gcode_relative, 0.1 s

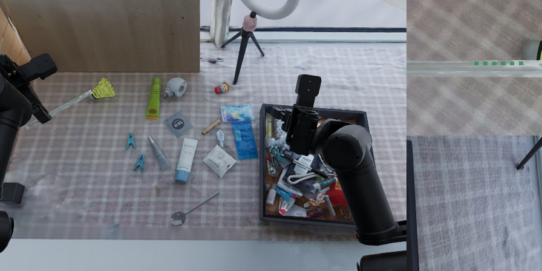R 601 -274 75, 64 -10 -76, -15 -99 0, 54. L 582 456 80, 11 8 -99, -80 -58 -13, 11. Camera 155 3 863, 42 -2 -91, -1 -100 2

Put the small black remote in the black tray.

T1 G91 G1 X1.4 Y-0.4 Z-3.7 A0.0 B0.0 C0.0 S12.9
T2 G91 G1 X0.0 Y0.0 Z0.0 A0.0 B0.0 C0.0 S0.0
